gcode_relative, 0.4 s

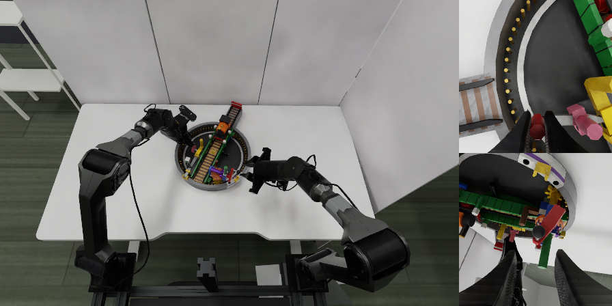R 278 -106 177, 37 56 -74, -92 32 -22, 31. L 459 115 71, 25 -25 -94, -69 -73 2, 10. Camera -106 -36 939, 51 -2 -86, 1 -100 3

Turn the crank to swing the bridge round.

T1 G91 G1 X1.9 Y3.6 Z-9.1 A0.1 B1.0 C-1.1 S30.8
T2 G91 G1 X0.0 Y0.0 Z0.0 A0.0 B0.0 C0.0 S5.1
